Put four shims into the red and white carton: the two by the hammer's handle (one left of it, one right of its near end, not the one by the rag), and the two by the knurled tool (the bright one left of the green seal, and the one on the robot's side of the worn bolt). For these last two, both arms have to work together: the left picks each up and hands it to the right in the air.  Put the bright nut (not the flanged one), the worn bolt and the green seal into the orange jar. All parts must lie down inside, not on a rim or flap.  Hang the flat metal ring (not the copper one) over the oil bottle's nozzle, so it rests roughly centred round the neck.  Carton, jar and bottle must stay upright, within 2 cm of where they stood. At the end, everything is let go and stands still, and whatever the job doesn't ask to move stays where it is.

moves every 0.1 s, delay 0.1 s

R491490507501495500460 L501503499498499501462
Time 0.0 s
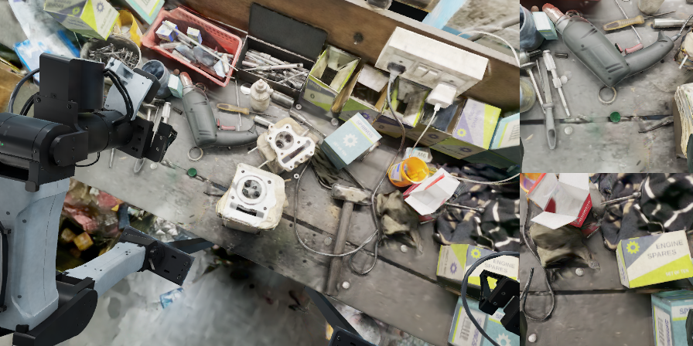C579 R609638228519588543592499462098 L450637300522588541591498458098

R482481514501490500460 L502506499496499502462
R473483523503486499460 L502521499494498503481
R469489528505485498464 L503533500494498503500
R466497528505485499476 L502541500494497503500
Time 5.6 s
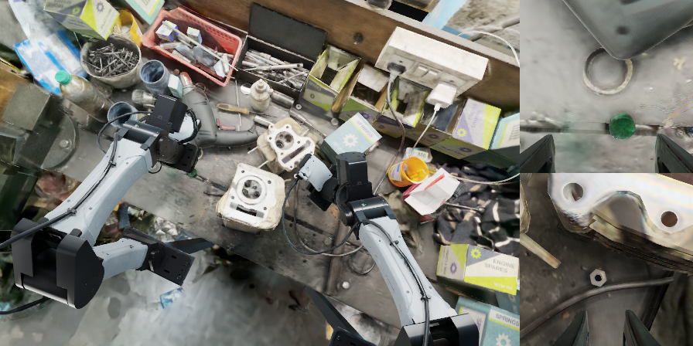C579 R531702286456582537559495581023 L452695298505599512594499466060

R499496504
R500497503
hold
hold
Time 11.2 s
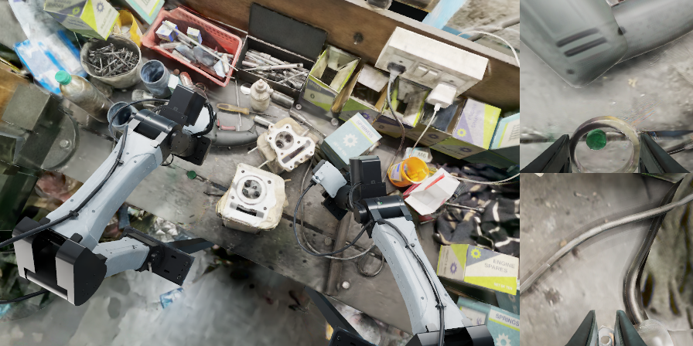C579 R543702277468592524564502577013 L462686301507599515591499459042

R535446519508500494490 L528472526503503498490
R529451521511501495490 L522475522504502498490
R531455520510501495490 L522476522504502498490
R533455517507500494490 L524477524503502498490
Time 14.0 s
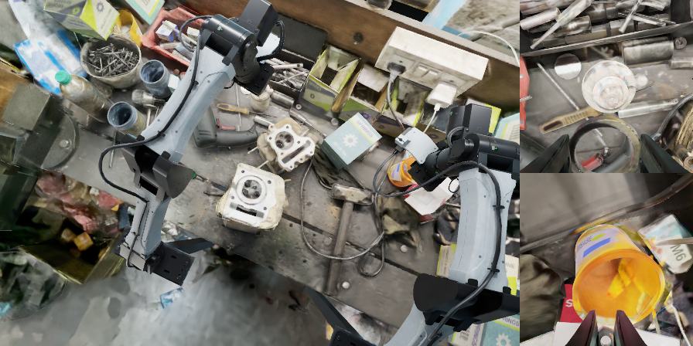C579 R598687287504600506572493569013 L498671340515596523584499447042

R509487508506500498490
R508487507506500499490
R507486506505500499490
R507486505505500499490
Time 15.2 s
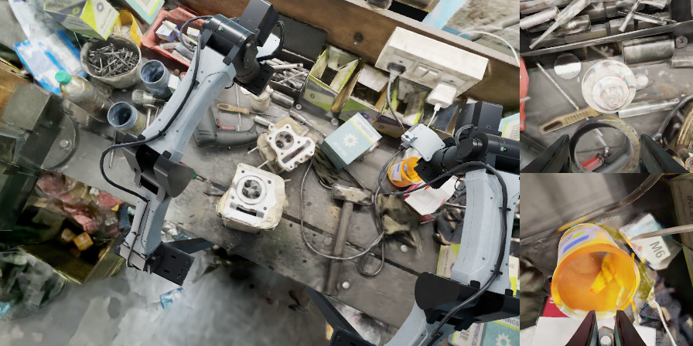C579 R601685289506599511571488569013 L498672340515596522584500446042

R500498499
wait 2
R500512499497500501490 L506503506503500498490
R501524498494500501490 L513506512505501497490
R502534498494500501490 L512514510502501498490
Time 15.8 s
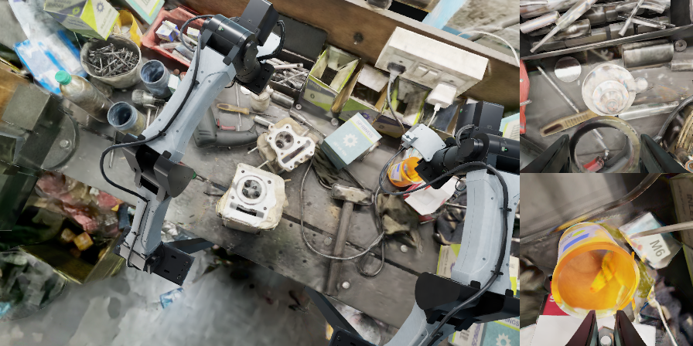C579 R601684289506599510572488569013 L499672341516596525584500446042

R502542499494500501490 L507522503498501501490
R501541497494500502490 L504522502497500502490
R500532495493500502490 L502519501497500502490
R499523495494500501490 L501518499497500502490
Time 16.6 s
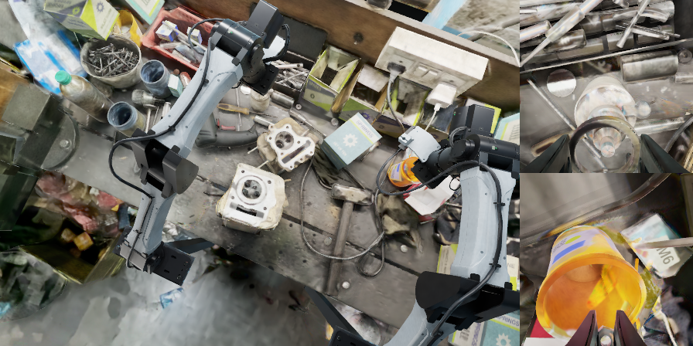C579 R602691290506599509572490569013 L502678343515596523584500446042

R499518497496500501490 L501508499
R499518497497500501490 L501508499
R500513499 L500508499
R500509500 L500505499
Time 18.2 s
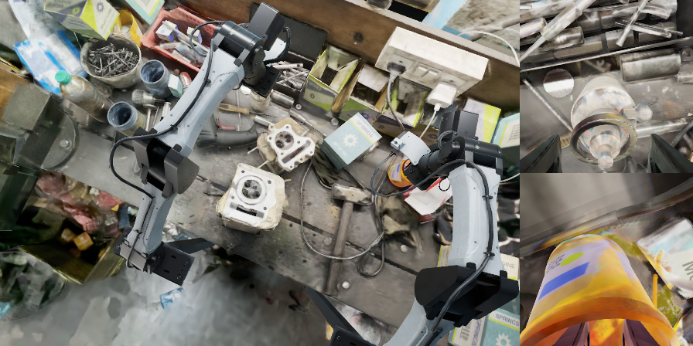C579 R602701289505600505572493569021 L502680343515596522584500445053

hold
hold
hold
R501481504502500499500 L500483499502500498500
R501462508505500499500 L500467499505500497500
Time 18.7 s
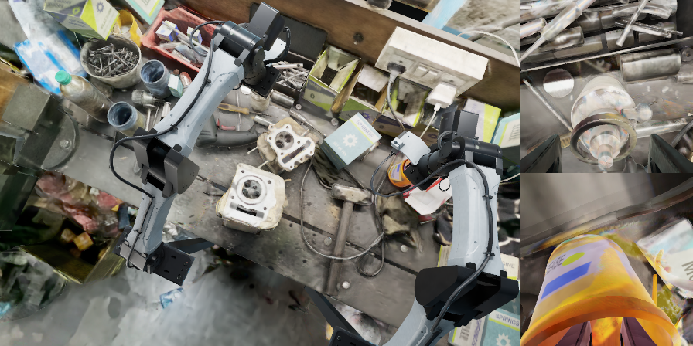C579 R602701289505600505572493569020 L502680343515596522584500445053

R501450509507502498500 L491454489504505498488
R500447509508505498500 L483445481505510499488
R497459504506510499509 L475452473504514500494
R495471502505514500509 L470457469504516500500
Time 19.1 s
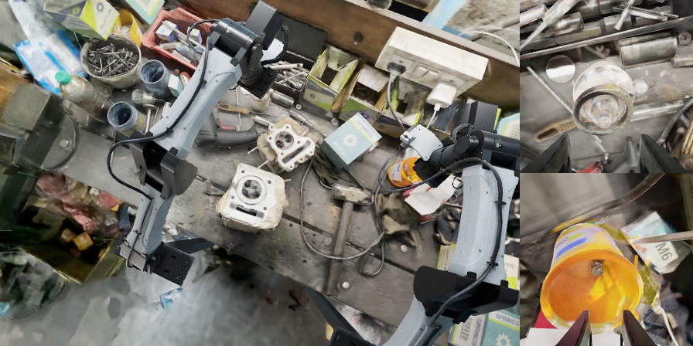C579 R602687289506600508573491568022 L499675338513597519582500442042

R493479499504517501505 L468467467503516501500
R494485500503514501500 L476477478502512500500
R491485498503515501500 L475486480501511500500
R487483497504516500500 L473491477501512501500
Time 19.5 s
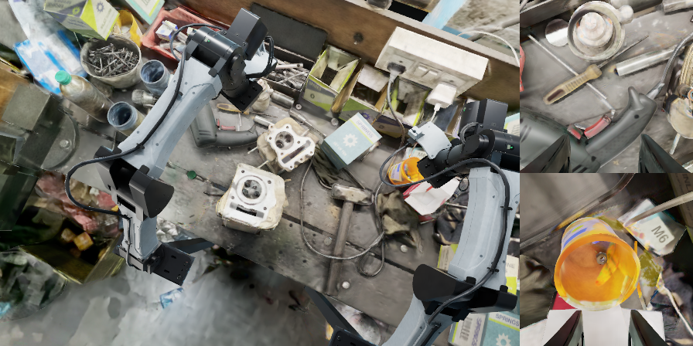C579 R602683288505600507581491557029 L491670328513598517573502432042

R483483493503518501500 L468493471500513501500
R485478494504514500500 L476486480502511499500
R485470494507514499500 L477487481503511499500
R485469492507516499500 L475492478502512499500
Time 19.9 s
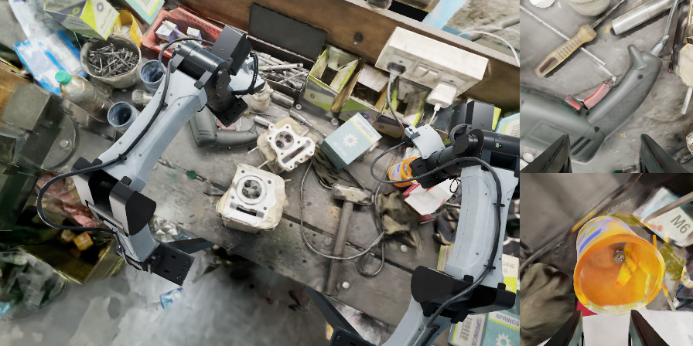C579 R598685286504600503589495546029 L483673320510599512565502424042

R482470489506518499500 L469497471501514501500
R486473493506514499500 L477492481502511499500
R485476493506514499500 L478494482502512499500
R485478491506516499500 L476499480502513500500
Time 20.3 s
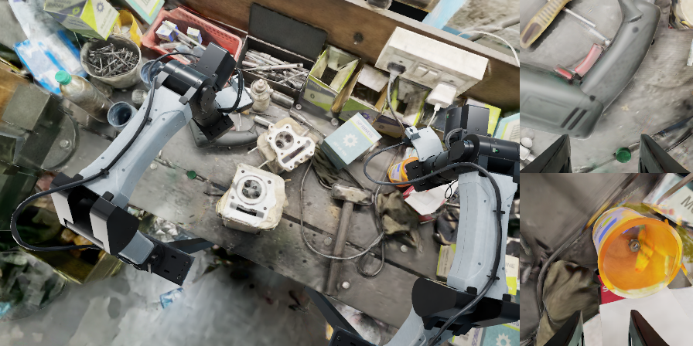C579 R594683282504600503594496533029 L475676312508599508557502418042

R482478488505518499500 L471504473501514501500
R485476492506514499500 L479498482502511499500
R486477492506515499500 L479500483502512500500
R485479491506516499500 L478505482502513500500
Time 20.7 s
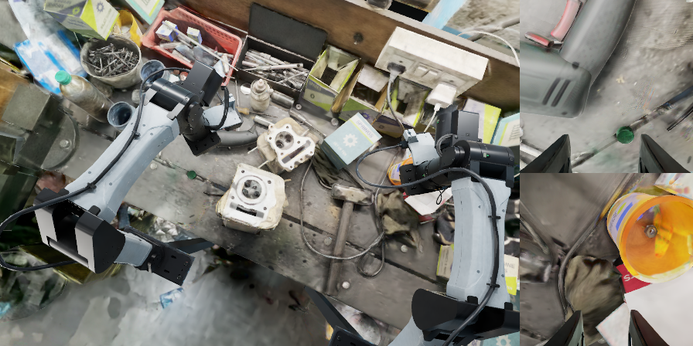C579 R590683279503600501598496520029 L468681304506600504548501412042

R482481488505518499500 L473511476500514501500
R485480492506514499500 L480504484502511500500
R486480492506515499500 L482507486502512500500
R486481491506516499500 L481513487502513501500
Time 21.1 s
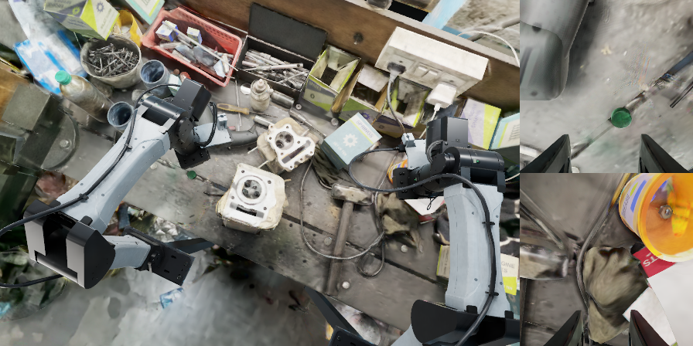C579 R586683275503600500600497506029 L461687297504600501538499407042

R482483488505518499500 L476520482500514502500
R485482492506514499500 L482511488501511502500
R484482491506517499500 L485514492502512502500
R482483489506520499500 L488520496503513501500
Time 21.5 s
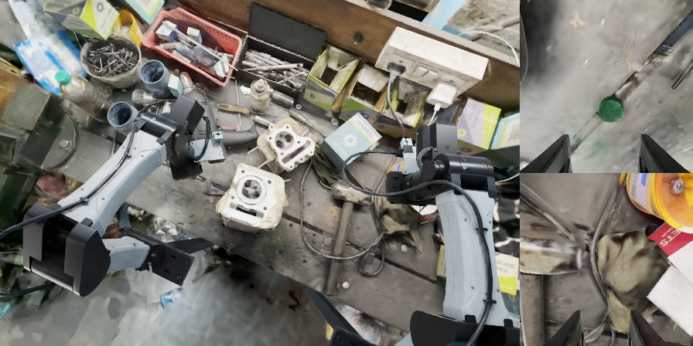C579 R582683272503600499600497492029 L456695291502600497527497404042

R482482490506518499500 L488520494501511502500
R480483489506521499500 L491509497500508502500
R478484487506524500500 L494500501501504501500
R475486483506527500500 L496497503
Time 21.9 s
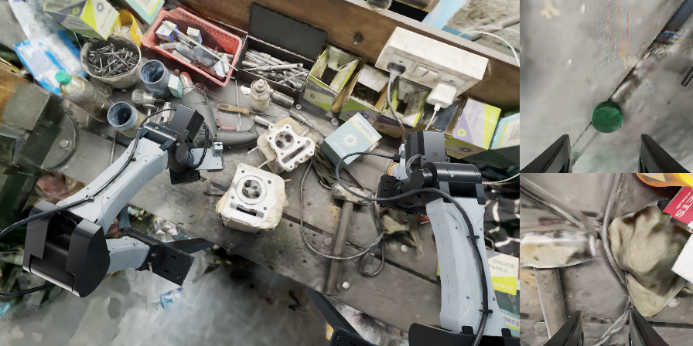C579 R577684267503600498597497475029 L453701289500600497518497402042

R474486483507529500500 L496497503
R474488483506530500500 L496497503
R474489484506531501500 L496497503
R474492484506531501500 L497497502
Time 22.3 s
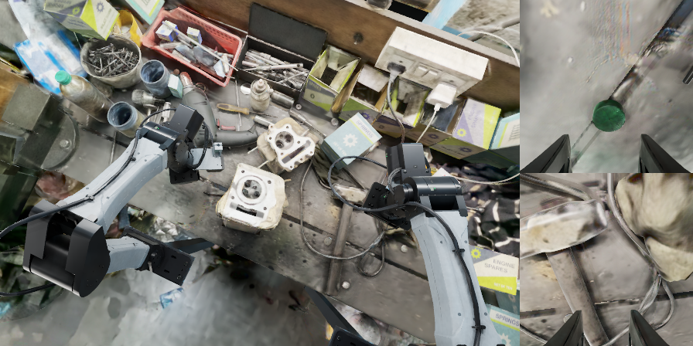C579 R569685261504600497587496451029 L453701290500600497517497401042

R473493484506531501500 L498497502
R473493484506531502500 L499497501
R473494484506531502500 L500497501
R474495484506532502500 L501497501
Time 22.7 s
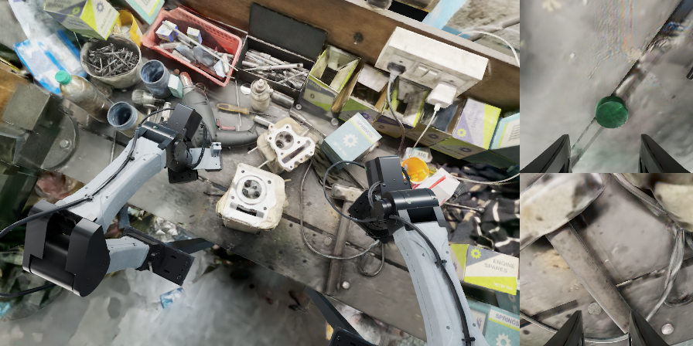C579 R562687256503600497571496429029 L452701290500600497516497401042

R474497484506532502500 L501497501
R475499485505532502500 L501497501
R476500485505531502500 L501498501
R477503486505531502500
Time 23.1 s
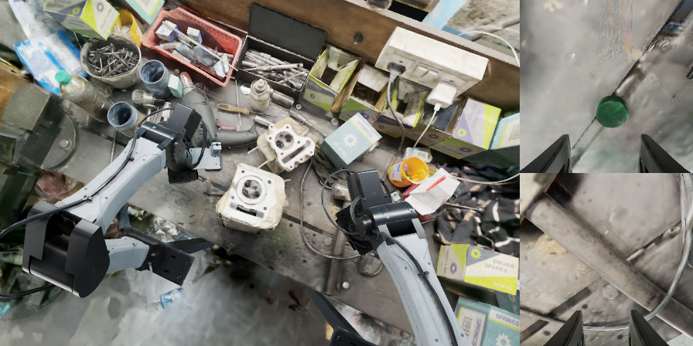C579 R554691250502600497548496412029 L452701290500600498516498401042

R478504486505531502500
R485498491504524501500
R487499493504522501500
R488500495505520501500
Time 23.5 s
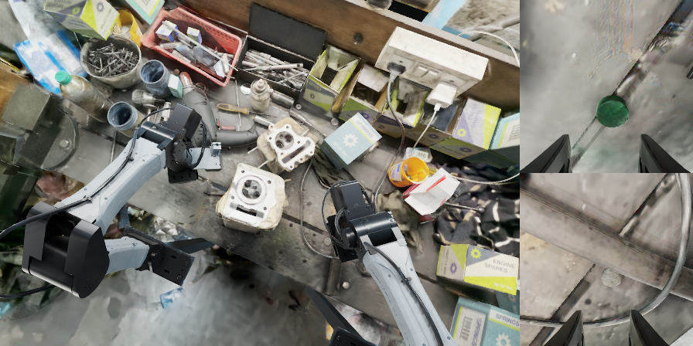C579 R549696246502600497525497403029 L452701290500600498516498401042

R488502493504519501500
R490497495504514502500
R493495498505513502500
R494495500505511502500
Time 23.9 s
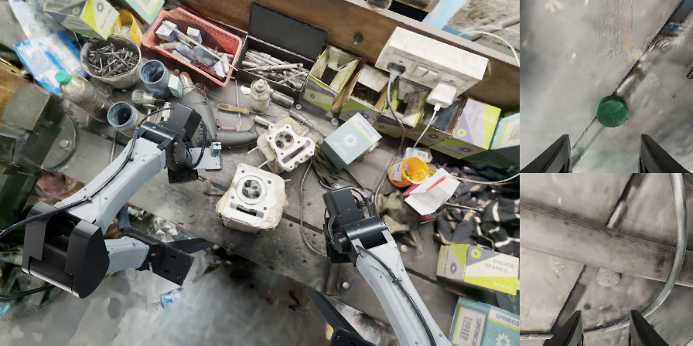C579 R547700244502600497509497400029 L452701290500600498516498401042

R494496500505511501500
R493497500504510501500
R493497499504510501500
R494498499504510501500
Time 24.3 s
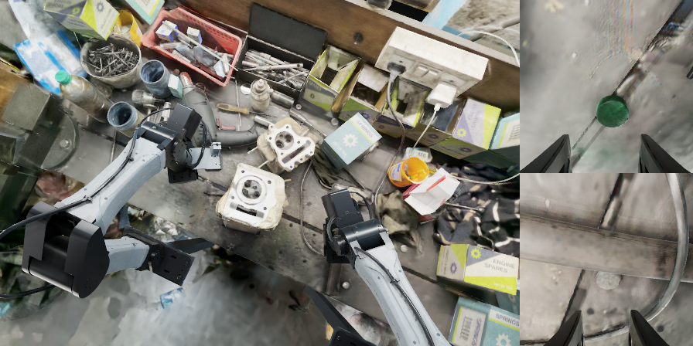C579 R546702244501600498499498400029 L452701290500600498516498401042

R494497499503508501500
R495493500503505501500
R495492501503503501500
R495492501503501501500
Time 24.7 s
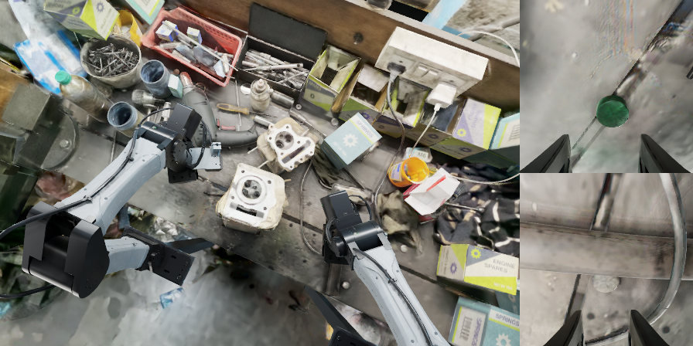C579 R546703243501600498493498400029 L452701290500600498516498401042

R495492501503501501500
R495492501503501501500
R496492502503501501500
R498493502503500501500
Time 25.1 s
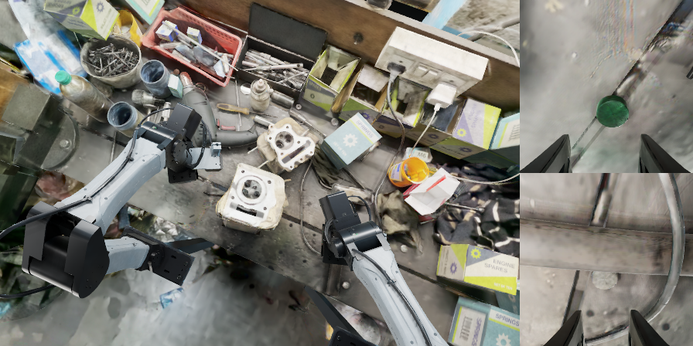C579 R545703243501600498492498400029 L452701290500600498516498401042

R499495502
R499497501
hold
hold
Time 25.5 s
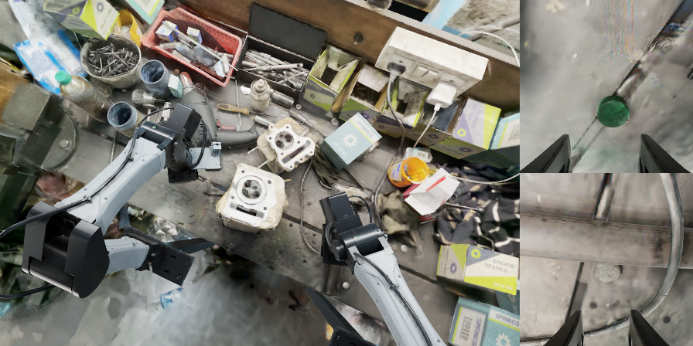C579 R545701244500600500492500400029 L452701290500600498516498401042

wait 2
R503511499 L499507497
R505521499 L498513494
R506521496 L497514492
R506522495497500499500 L495518488
R505523496 L496518491
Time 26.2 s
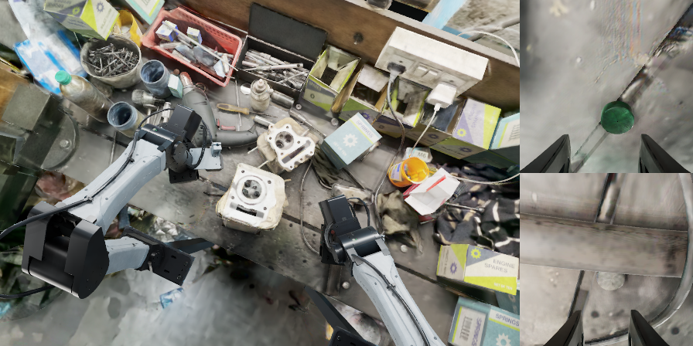C579 R544705244499600504492503400029 L453702291501600500516500401042

R505523495496500498500 L497518491
R505520494495500498500 L496515490497500501500
R505515495496500498500 L496513489496500501500
R505512496496500498500 L496512490496500502500
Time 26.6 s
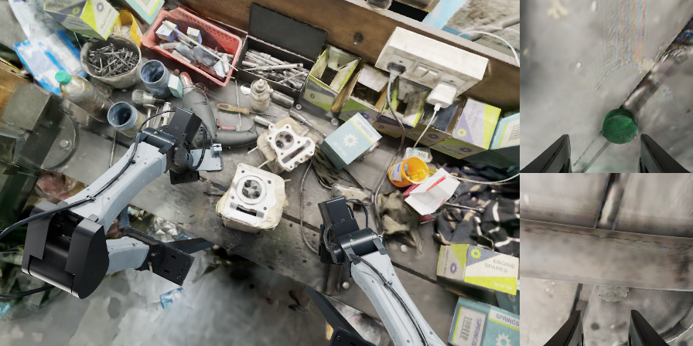C579 R544708244499600504492504400029 L453704291501600502516502401042

R505511496496500498500 L496511490496500501500
R505511496496500498500 L496511491496500501500
R505511496496500498500 L496511491496500502500
R505514495497500498500 L498512492497500501500
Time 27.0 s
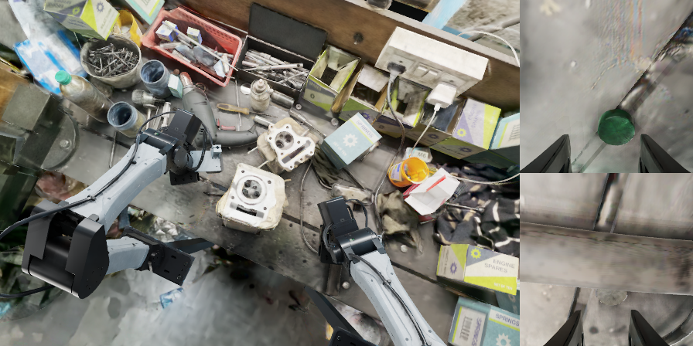C579 R544709244499600503492503400029 L452705290501600501516501401042

R505513496 L498513495
R504512496 L498513496
R504510497 L499511497
R504507498 L499508497
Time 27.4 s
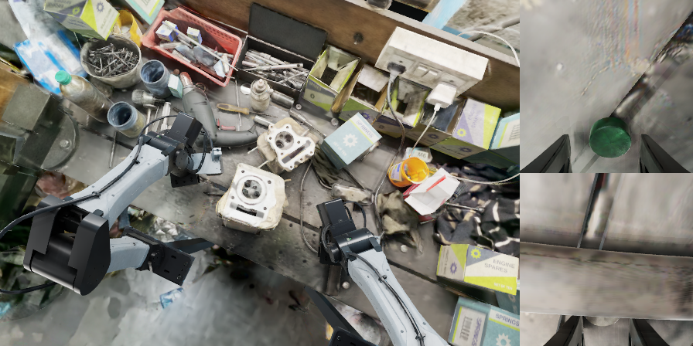C579 R545713243499600502492502400029 L452709289501600500516500401042

R504506498 L499507496
R504506498 L498508495
R504506498 L498509494
R504506498 L498507494
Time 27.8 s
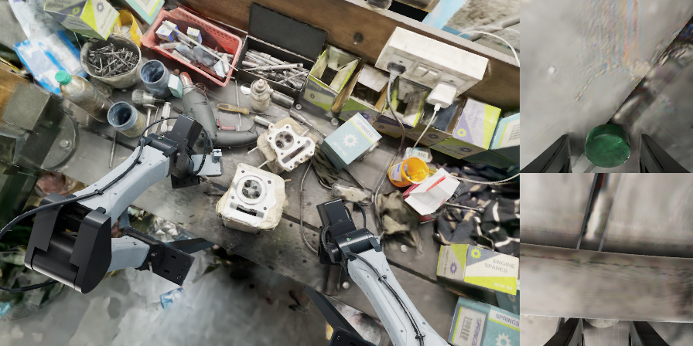C579 R545713243499600502492502400029 L452710289501600500516500401042

R504506498 L498505495
R504506498 L498505495
R504506498 L498505495
R504506498 L499505495
R504506498 L499505495
R504506498 L498505495
R504506498 L498505495
R504506498 L498505495
R504506498 L498505495
R504506498 L498505495
R504506498 L498505495
R504506498 L498505495
R504506498499500499480 L498505495498500501470
R504506498499500499480 L499505495498500501470
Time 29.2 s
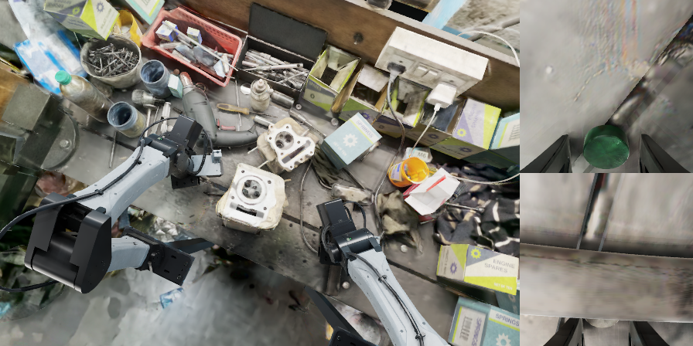C579 R545713243499600502492502400024 L452710288501600500516500401034

R504503496498500499491 L498505495498500501485
R504503496498500499492 L498505496498500501490
R504503497498500499492 L497505496498500501490
R504503497 L498505496498500501490
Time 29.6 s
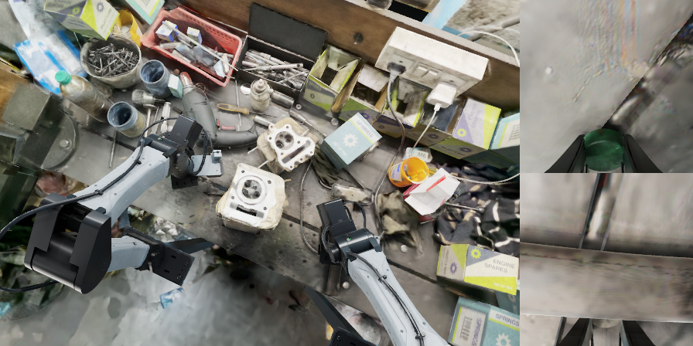C579 R545713243499600502492502400019 L452710288501600500516500401022

R500482502501500500490 L501485502499500497490
R497460508503500500490 L505464508500501494490
R503441515505504501490 L516450508499502486490
R509427526510508503490 L527444509501503477490
R520435526509511503490 L531455500498504476490
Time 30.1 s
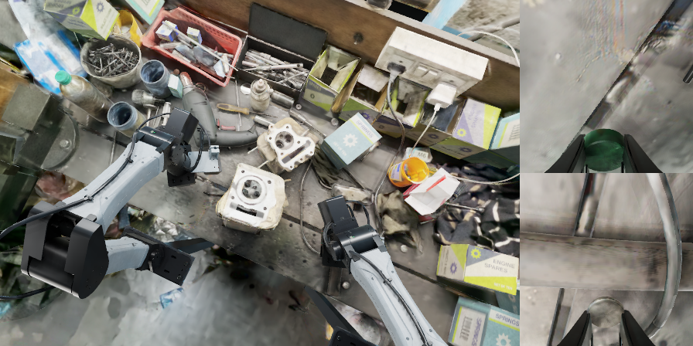C579 R546705242501600498491498400019 L453702288506600496517495402022

R528449523507512502490 L533465493496505477490
R531459520505511502490 L534469492496505478490
R520470515505507502490 L526475495498504483490
R521473516505506501490 L527475495499503483490
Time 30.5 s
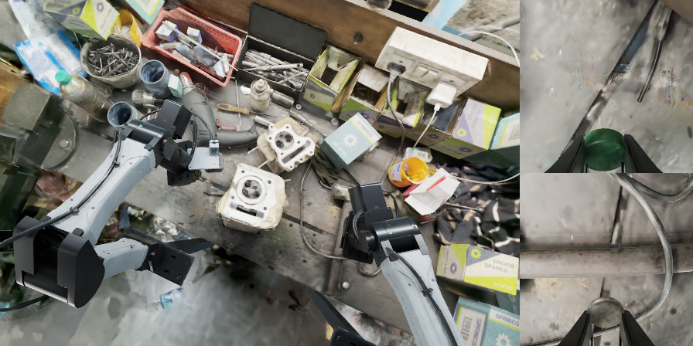C579 R555691247500600501477501403019 L460693286524597490514487402022

R526473515504506501490 L529475492497503483490
R534470519504508501490 L533472490496503481490
R525478516503505501490 L528476493498503484490
R524482517503504501490 L530475492498503483490
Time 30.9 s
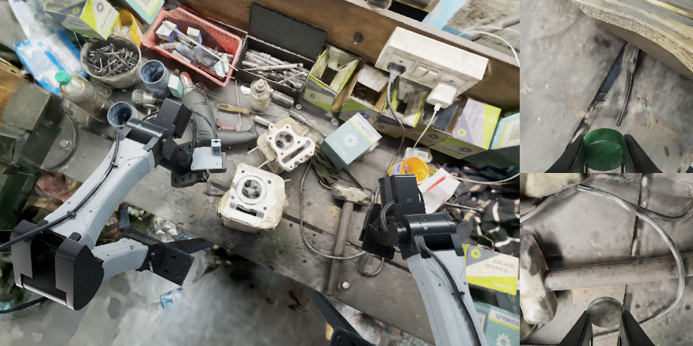C579 R565684251500600503468503405019 L466689283536592485511481402022

R527482517502505501490 L532473491497502482490
R534478521503507501490 L537471489497502480490
R524482516503505501490 L530474492498502484490
R524485517503504501490 L530474491497502484490
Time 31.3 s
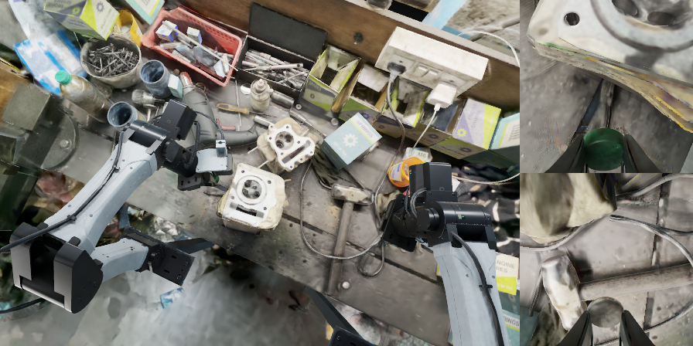C579 R574679256500600504461503408019 L473686280547586481506475403022

R528485517502505501490 L533473492497501482490
R536483521503507501490 L538471491497502480490
R526486516503505500490 L530474492498501483490
R526488516503504500490 L530475490496501483490
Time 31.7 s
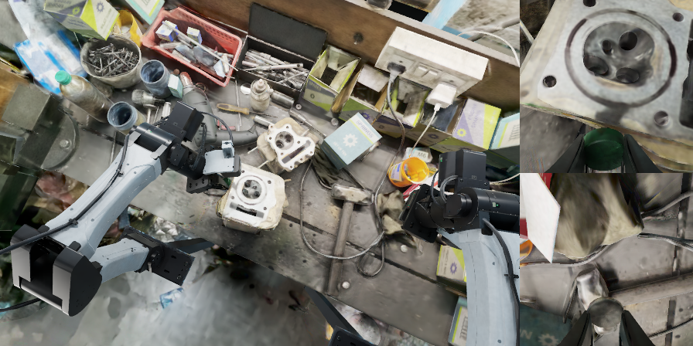C579 R584676261500600505453504412019 L481682278558578477501471404022

R530489517502505501490 L532475488496501482490
R537489521502507501490 L535475484494502481490
R528492515502505500490 L525480484493502486490
R527496515503505500490 L524482483492502486490
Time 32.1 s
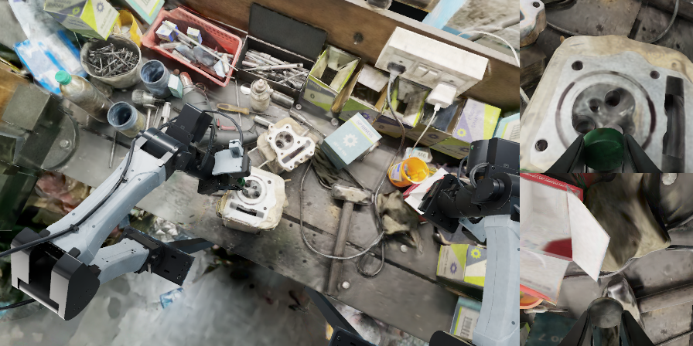C579 R594674265500600505447504415019 L490677276569569476496471404022

R530498516503505500490 L528482483493502484490
R537501520503507500490 L532480479491503482490
R528502513501505501490 L522482481491502487490
R520511510499505502490 L524481479489502486490
